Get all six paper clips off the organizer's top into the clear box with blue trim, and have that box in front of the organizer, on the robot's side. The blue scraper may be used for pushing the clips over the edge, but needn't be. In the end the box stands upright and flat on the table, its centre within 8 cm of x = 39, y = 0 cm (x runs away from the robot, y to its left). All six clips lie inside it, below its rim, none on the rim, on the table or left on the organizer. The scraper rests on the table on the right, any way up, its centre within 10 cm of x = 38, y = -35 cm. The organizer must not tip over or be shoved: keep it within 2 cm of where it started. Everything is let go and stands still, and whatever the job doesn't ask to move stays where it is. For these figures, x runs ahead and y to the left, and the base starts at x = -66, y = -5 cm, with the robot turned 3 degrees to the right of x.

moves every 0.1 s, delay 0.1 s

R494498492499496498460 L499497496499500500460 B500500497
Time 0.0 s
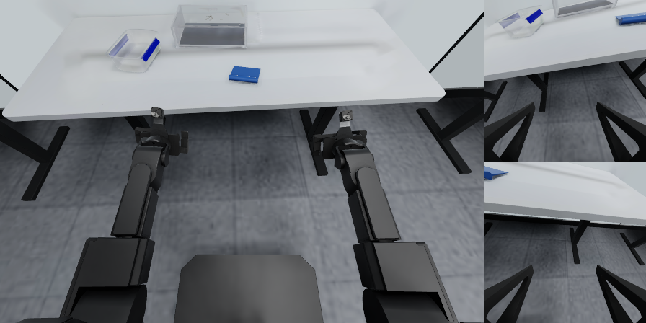C560 R573628350509553585599484500099e580606232 L439626352491551586599515501099e432605234

R489497482498492496460 L498494491498501500460
R484492474498488493473 L497487489498502500468
R481493467497486492494 L494485485498502499488
R485493476498490494500 L492488488
R485491477499490494500 L493488488499501500500
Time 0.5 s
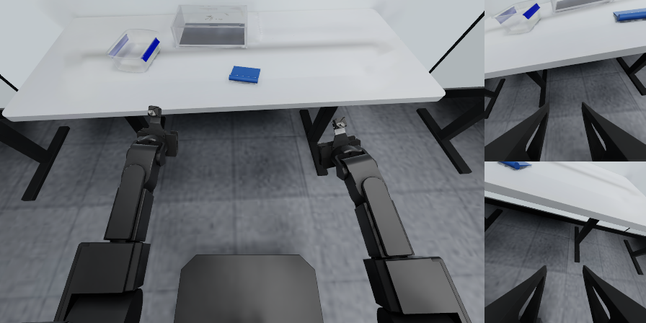C560 R566626341500557583596477516057e584605226 L439624349493556583599514499052e431605232

R480490473498487493500 L495487485497501500500
R485493475498489494500 L493487488
R485493475498489495500 L494487488499501500500
R481491473498487493500 L496488485497502499500
R485492476499490495500 L494487489
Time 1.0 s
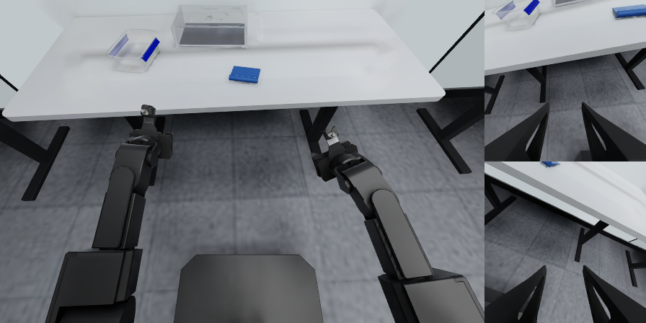C560 R560624332492560579589469533057e590603221 L438621344494560580599513497052e429605229

R484493475498490495500 L493487488499501500500
R480492471497487493500 L495488485497502499500
R483493476498489495500 L494487488
R484493475498489495500 L493487488499501501500
R481492471497487494500 L495488485497501500500
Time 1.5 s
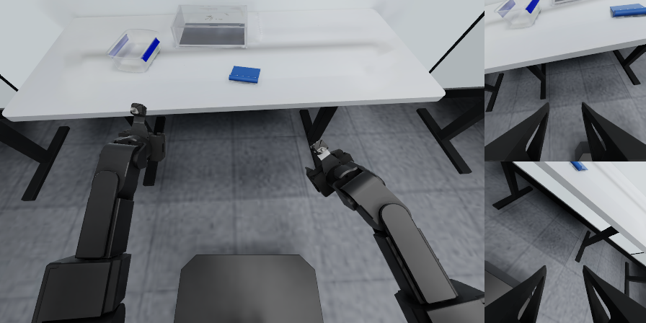C560 R551620319483566573577462552057e597599216 L436616338496564576599512495052e425604226

R484493475498489495500 L495487488
R483493475498489495500 L495488488499501500500
R480492471497487494500 L496488485497502499500
R483492475499489496500 L495488489
R482492474498489496500 L494487488500501501500
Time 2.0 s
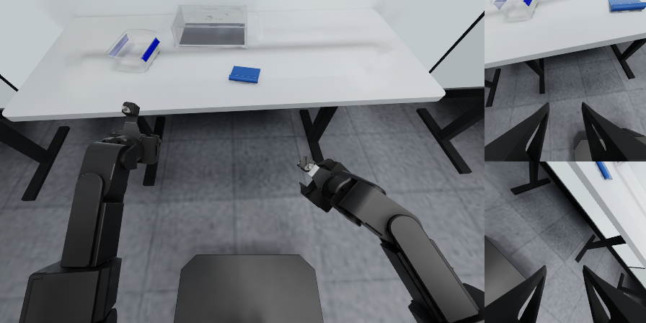C560 R543617308477571566561457567057e601597215 L434612332498569572599510493052e422603223

R480494469496487494500 L496487485497502500500
R482492476498489497500 L495488487
R483491476498489496500 L494486489500501501500
R481492471497487494500 L496488485498502500500
R482491477499489497500 L496489488
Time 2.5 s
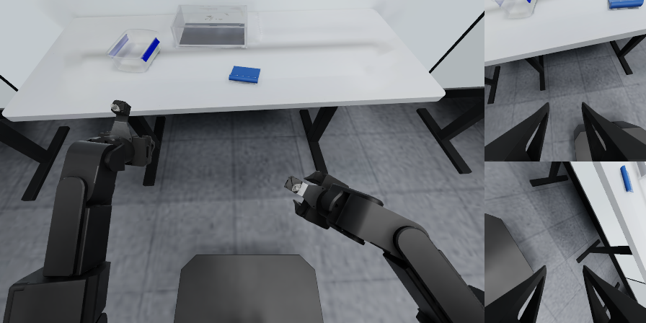C560 R535616295473578556542457580057e604596216 L433608327500573569599509491052e419601221

R485491481499490498500 L495489490499501501500
R487492481498490496500 L498490489498502500500
R487491484500491497500 L497489491
R487491487500493499500 L496491491499501501500
R492494490500495499500 L498495492e487493496
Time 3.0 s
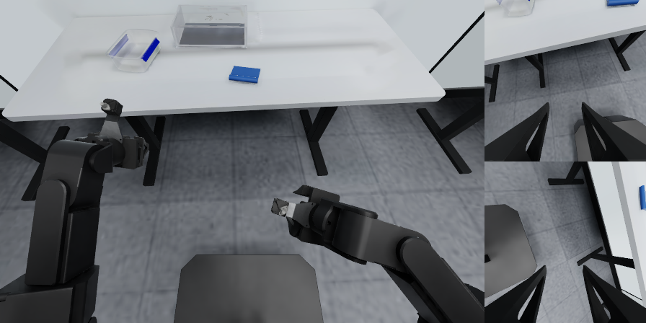C560 R529614287470582550528458586057e604596218 L431605324501574567599508489052e417600220

R492494493500495500500 L498493495e486492496
R493494494500496499500 L499495494
R492494494500496499500 L505497494499503500500
R492494493500496500500 L505497494
R492494493500496500500 L503496494
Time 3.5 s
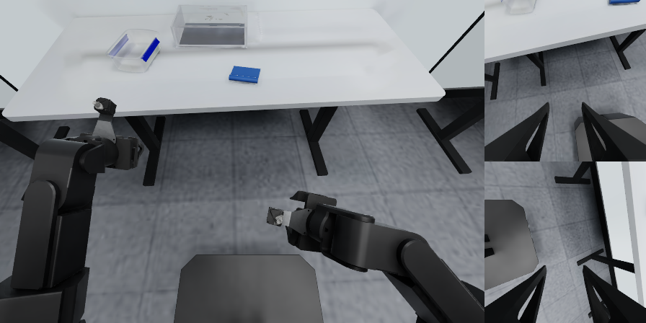C560 R527613282471584546520459589057e604596220 L429603321500576565599508490052e413598219

R492494493500496500500 L502496494e486491496
R492494495501497501500 L502497494499502500500e484490497
R493495497 L502498495499503501500
R495496498 L505498497
R496497498e501499504 L505499497
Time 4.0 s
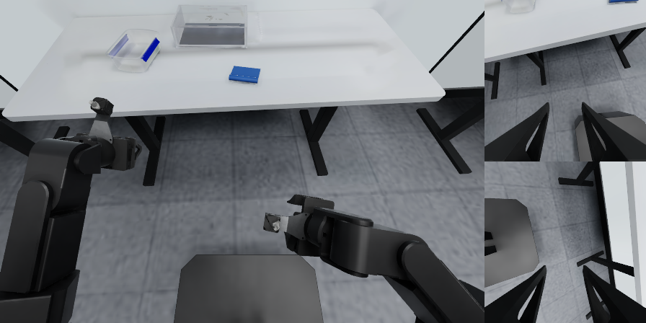C560 R526612280470585544516459590057e603596221 L429602320501577564599508489052e409596219

R496497499 L505499497
R497497499 L504499497
R499497500 L503500498
hold
hold
